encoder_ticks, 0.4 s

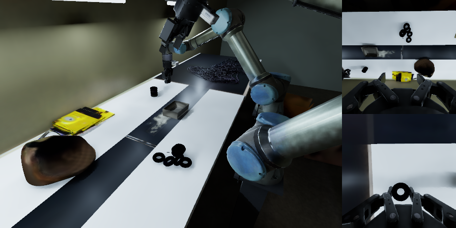R joints 73 -47 74 -117 -91 -16, 745 -353 39, -1 0 -100, 1 100 0, 49. L joints 72 -127 113 -103 -83 -16, 367 313 420, 47 -2 -88, 1 100 -2, 87. Camera 67 858 536, 41 -76 -50, -88 -47 0
2880,1513,2885,718,1017,1867,49,2862,598,3328,880,1105,1871,87

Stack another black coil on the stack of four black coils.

2906,1465,2857,790,1017,1892,30,2862,598,3328,880,1105,1871,87
